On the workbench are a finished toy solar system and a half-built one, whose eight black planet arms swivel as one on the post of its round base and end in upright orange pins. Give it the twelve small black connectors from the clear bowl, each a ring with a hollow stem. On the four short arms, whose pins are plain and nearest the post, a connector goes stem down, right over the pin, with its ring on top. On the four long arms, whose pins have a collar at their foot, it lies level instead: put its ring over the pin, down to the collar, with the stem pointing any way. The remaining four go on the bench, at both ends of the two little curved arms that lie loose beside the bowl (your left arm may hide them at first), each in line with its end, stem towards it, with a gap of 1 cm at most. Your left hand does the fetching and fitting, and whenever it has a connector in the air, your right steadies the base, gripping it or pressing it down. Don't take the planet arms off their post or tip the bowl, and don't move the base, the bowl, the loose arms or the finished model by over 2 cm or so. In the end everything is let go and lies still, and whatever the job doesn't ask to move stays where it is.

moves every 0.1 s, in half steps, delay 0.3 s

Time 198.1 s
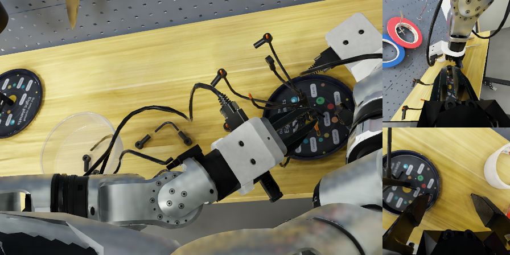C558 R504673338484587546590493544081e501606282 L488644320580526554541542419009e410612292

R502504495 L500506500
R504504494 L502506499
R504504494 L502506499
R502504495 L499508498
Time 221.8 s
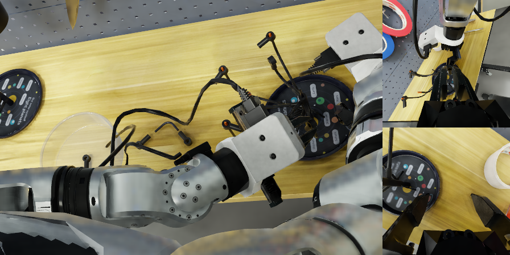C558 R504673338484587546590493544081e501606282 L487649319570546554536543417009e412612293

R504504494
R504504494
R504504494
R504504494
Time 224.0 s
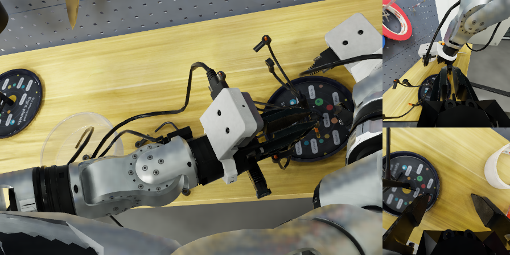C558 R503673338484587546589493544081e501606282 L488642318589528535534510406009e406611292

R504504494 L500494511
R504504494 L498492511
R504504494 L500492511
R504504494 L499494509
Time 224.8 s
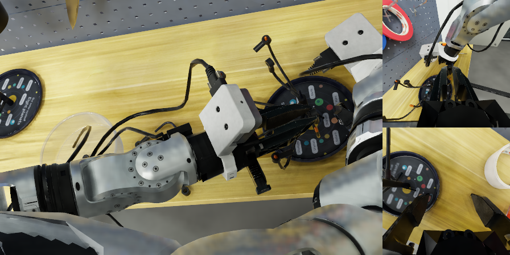C558 R503673338484587546589493544081e501606282 L488642319590527535534510406009e406611292

R504504494
R504506494
R504504494
R504504494 L498500501
R504504494 L497502499
R504504494 L497504499497502499500
R504504494 L497506497
R504504494 L497512497
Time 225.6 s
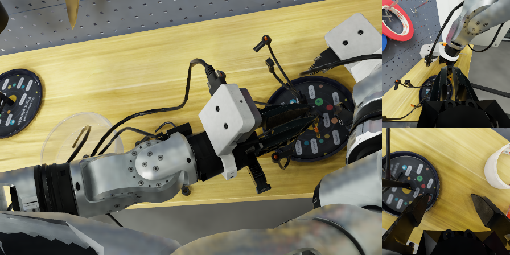C558 R503673338484587546589493544081e501606282 L488642319590527536534510407009e406611292

R504504494 L497512499498502501500
R504504494 L497514499
R504504494 L501512497
R504504494 L503510497
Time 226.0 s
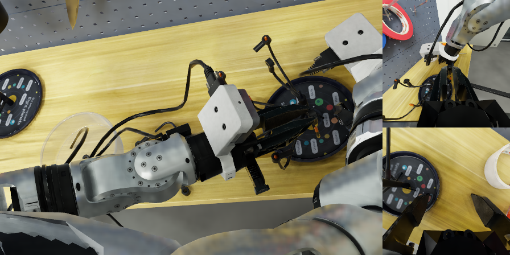C558 R503673338484587546589493544081e501606282 L487643320590527535534509406009e407611292

R504504494 L500510496
R504504494 L500508496
R504504494 L500508496
R504504494 L502508495
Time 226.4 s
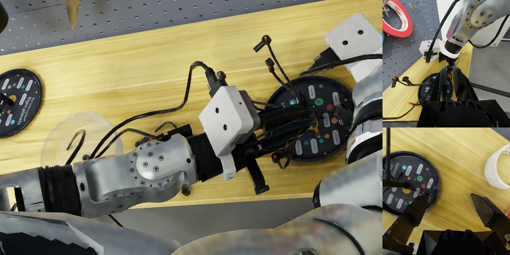C558 R503673338484587546589493544081e501606282 L487645320590527535534509406009e407612292

R504504494 L502508493
R504504494 L500510494
R504504494 L500510494
R504504494 L502514495
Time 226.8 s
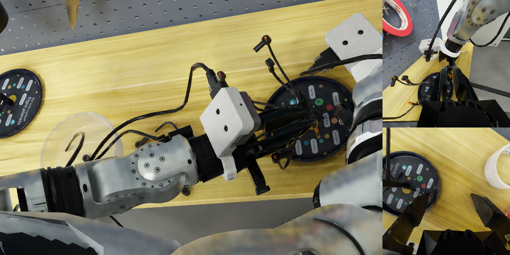C558 R503673338484587546589493544081e501606282 L487645320590527535534509406009e408612292

R504504494 L502518493
R504504494 L500516494
R504504494 L500516494
R504504494 L502514493
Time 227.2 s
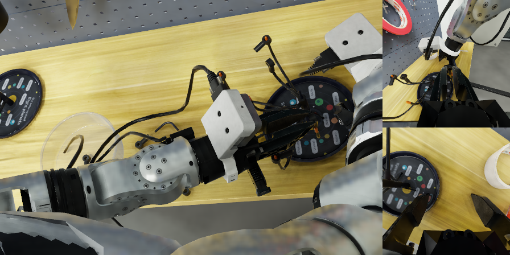C558 R503673338484587546589493544081e501606282 L487647320590527535534509406009e409612291

R504504494 L502510493
R504504494 L500506494
R504504494 L500504494
R504504494 L502504493
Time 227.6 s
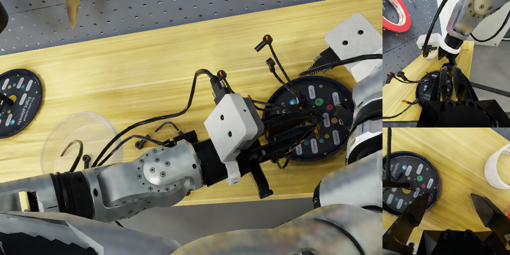C558 R503673338484587546589493544081e501606282 L487649320590527535534509406009e410613291

R504504494 L500504494
R504504494 L500504494
R504504494 L502502495
R504504494 L502502495
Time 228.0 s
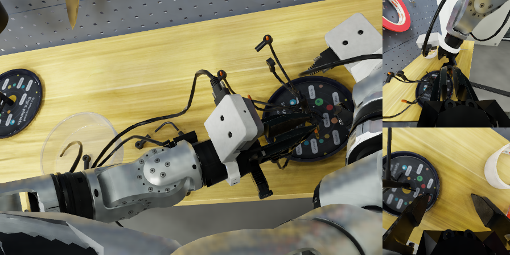C558 R503673338484587546589493544081e501606282 L487649320590527535534509406009e410613290

R504504494 L500502496
R504506494 L500500496
R504504494 L500500496
R504504494
R504504494
R504504494
R504504494
R505504496
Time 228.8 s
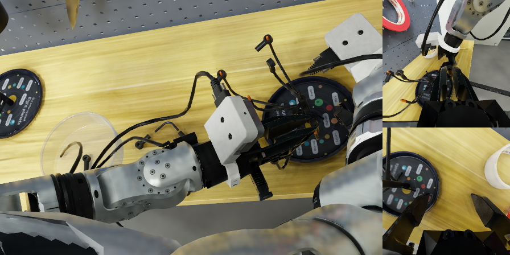C558 R503673338483587546589494544081e501606282 L487649320590527535534509406009e410613290

R507504495
R507504495
R505504496
R507504495
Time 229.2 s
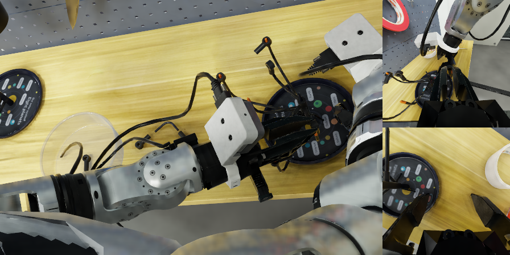C558 R503673338483587546589494544081e501606282 L487649319590527534533509406009e410613290

R505504496 L501496502
R505504496 L501490502
R507504495 L501478502
R507504495 L503464503
R507504495 L502458506
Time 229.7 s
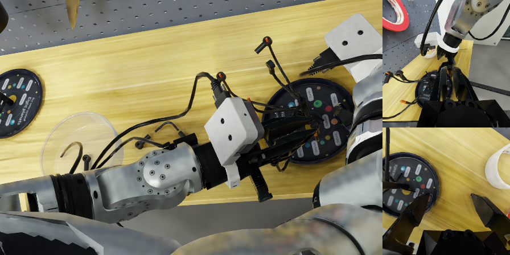C558 R503673338483587546589494544081e501606282 L487649319590528534533509406009e409613290

R507504495 L500456511502492499500
R505504496 L502462510501490497500
R505504496 L502470512504490499500
R507504495 L499484515502492499500
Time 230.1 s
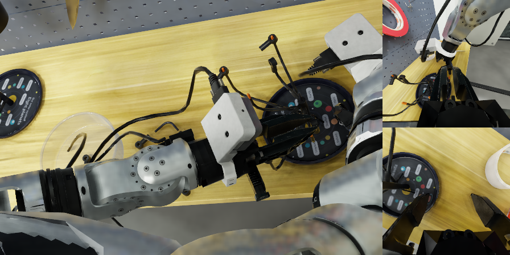C558 R503673338483587546589494544081e501606282 L487644318590528533532509406009e407612292

R507504495 L499492513
R505504496 L497498514501498497500
R507504495 L497500516
R507504495 L497500516501498497500
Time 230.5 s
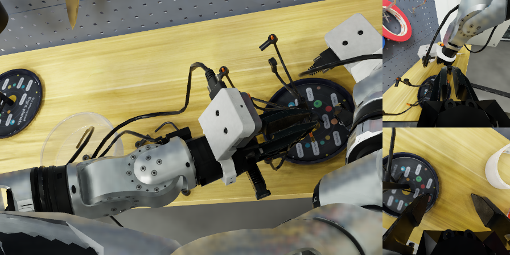C558 R503673338483587546589494544081e501606282 L488641317590528535533509406009e406611292

R505504496 L497498516
R507504495 L501494513
R507504495 L501492513
R505504496 L501492513
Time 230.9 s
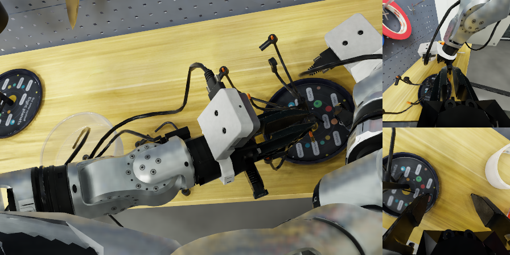C558 R503673338483587546589494544081e501606282 L487642318590528534533509406009e406611292

R507504495 L499492513
R507504495 L498494511
R505504496 L499496509
R505504496 L498500505
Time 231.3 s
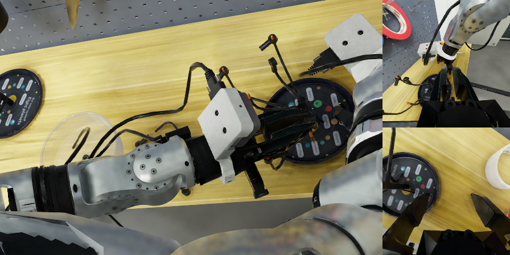C558 R503673338483587546589494544081e501606282 L487642318590528534533509406009e406611292

R507504495
R507504495
R505504496
R507504495
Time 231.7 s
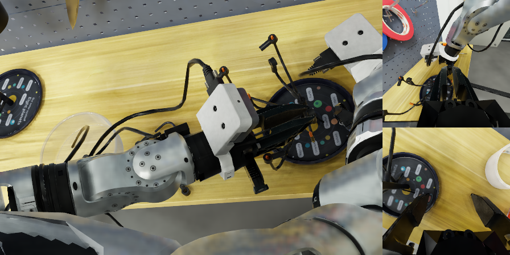C558 R503673338483587546589494544081e501606282 L487641319590527535534509406009e406611292

R507504495
R505504496 L497502499
R507504495 L496502495
R507504495 L493502492500502500500
R505504496 L491504488
R507504495 L494504489
R507504495 L498506490
R507504495 L501508491
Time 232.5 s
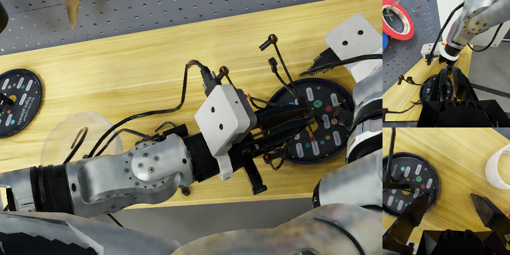C558 R503673338483587546589494544081e501606282 L486642319589527536535509407009e405611292

R507504495 L500512494499504503500
R505504496 L500512494
R507504495 L502510493
R507504495 L502508495
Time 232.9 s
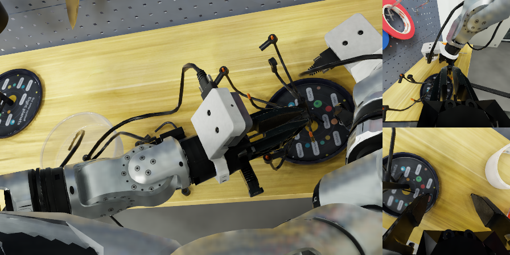C558 R503673338483587546589494544081e501606282 L485643319589527536535509407009e405611292

R505504496 L502508495
R507504495 L502508493
R507504495 L502508493
R507504495 L502510493
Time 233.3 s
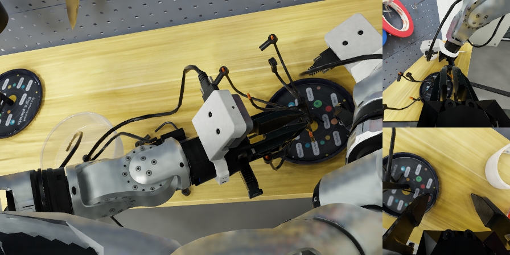C558 R503673338483587546589494544081e501606282 L485644319590527535534509406009e405611291

R507504495 L502510493
R507504495 L502510493
R507504495 L501508491
R504504494 L501510491
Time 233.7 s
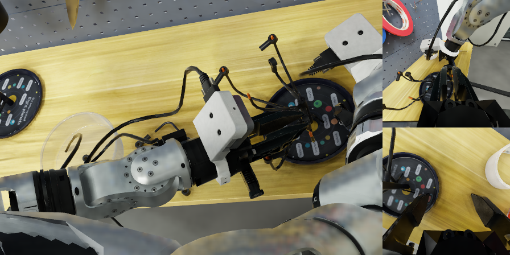C558 R503673338483587546589494544081e501606282 L485645319590527535534509406009e406612291

R507504495 L501512491
R505504496 L502516493
R507504495 L502518493
R507504495 L502516493
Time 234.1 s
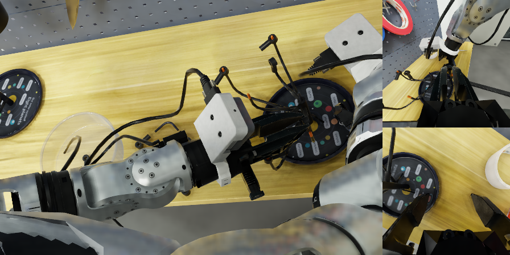C558 R503673338483587546589494544081e501606282 L485646319590527535534509406009e406612291

R507504495 L502514493
R505504496 L501514491
R507504495 L501510491
R507504495 L501508491
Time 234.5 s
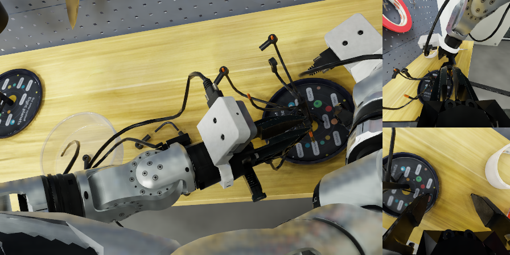C558 R503673338483587546589494544081e501606282 L485648319590527535534509406009e408613290

R505504496 L501504491
R507504495 L501504491
R507504495 L503504490
R505504496 L503504490
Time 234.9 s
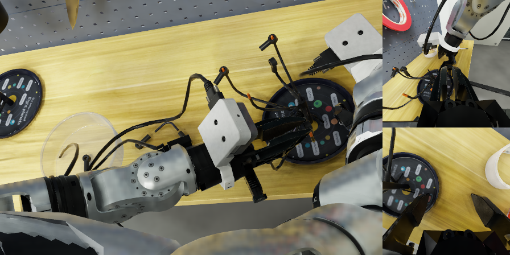C558 R503673338483587546589494544081e501606282 L485649319589527535534509406009e408613290

R507504495 L502502493
R507504495 L502502493
R507504495 L502502495
R507504495 L502502495
R505504496 L502502495
R507504495 L502500495
R507504495 L502500495
R507504495 L500500496
R506504493
R507504495 L501496497
R507504495 L501494502
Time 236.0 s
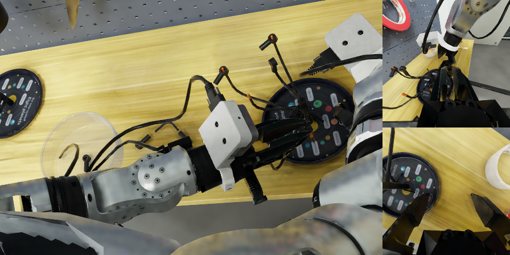C558 R503673338483587546589494544081e501606282 L485649319589528535534509406009e408613290

R507504495 L498484507
R507504495 L497474510
R507504495 L497464510
R507504495 L499458513502492499500
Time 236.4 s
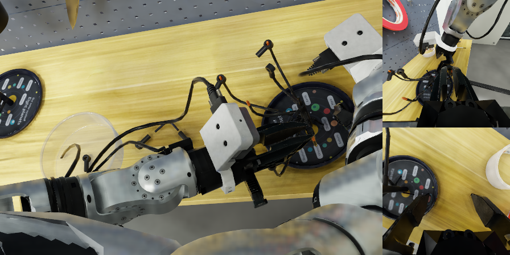C558 R503673338483587546589494545081e501606282 L485649317590528533532509406009e407613290

R507504495 L499462513503488501500
R507504495 L498468511501488502500
R507504495 L497480514501490502500
R507504495 L496488517501494502500
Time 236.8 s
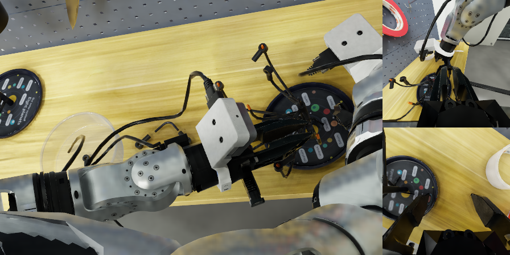C558 R503673338483587546589494545081e501606282 L486643316590528533531508405009e405612291

R509504495 L494496519
R507504495 L494498517502498499500
R507504495 L494500517
R509504495 L494498519
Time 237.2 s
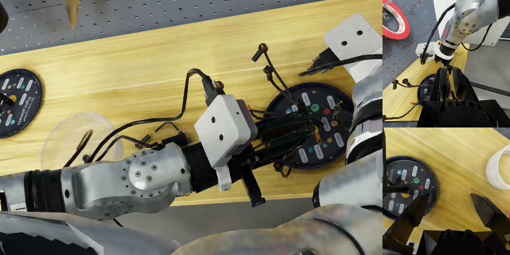C558 R503673338483587546589494545081e501606282 L487641315590529533532508406009e404611291

R507504495 L494498519502494499500
R507504495 L494496519502494499500
R509504495 L494496519503494501500
R507504495 L496496517
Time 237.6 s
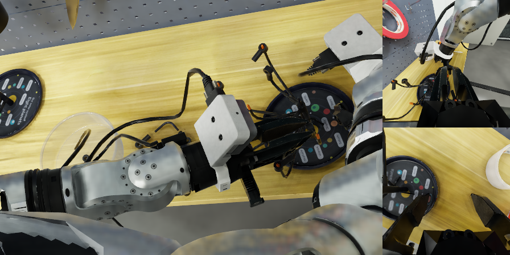C558 R503673338483587546589494545081e501606282 L486642315590529532531507405009e404611292

R507504495 L496498512
R509504495 L498498505
R507504495
R507504495
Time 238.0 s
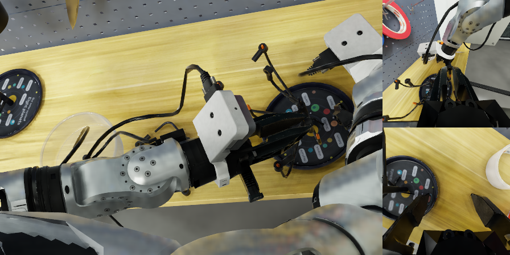C558 R503673338483587546589494545081e501606282 L486641317590529534533508406009e404611292

R509504495
R507504495
R507504495
R509504495
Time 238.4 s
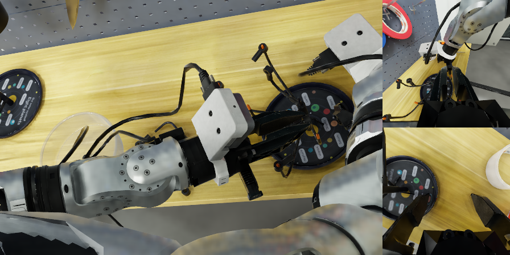C558 R503673338483587546589494545081e501606282 L486641317589529534533508406009e404611292

R507504495 L503500501
R507504495 L506502500
R507504495 L508504499
R507504495 L508508499
R507504495 L506508498
R509504495 L504510499
R507504495 L501508497
R507504495 L502510495500504500500
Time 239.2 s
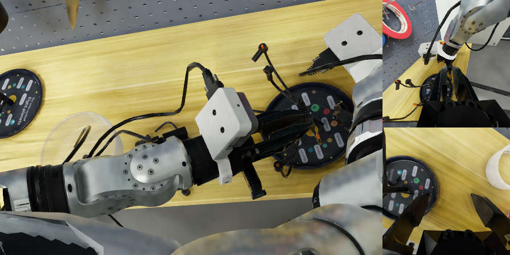C558 R503673338483587546589494545081e501606282 L487642318589530535534508406009e405611292

R507504495 L502510495
R509504495 L502512495
R507504495 L502508495
R507504495 L502506495
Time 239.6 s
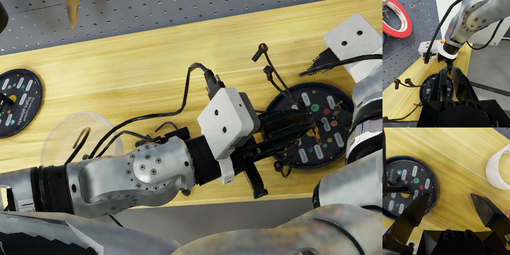C558 R503673338483587546589494545081e501606282 L487643318589530534534508406009e406611292

R507504495 L502506493
R507504495 L502504493
R507504495 L502504493
R507504495 L502504493
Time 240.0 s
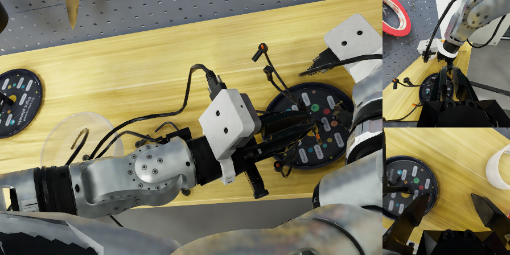C558 R503673338483587546589494545081e501606282 L487644318589530534534508406009e406611292

R509504495 L500502496
R507504495 L500502496
R507504495
R507504495
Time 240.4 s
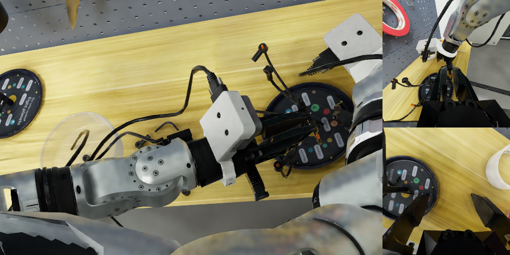C558 R503673338483587546589494545081e501606282 L487644318589530534533508406009e406612292

R509504495
R507504495
R507504495 L502500499
R509504495
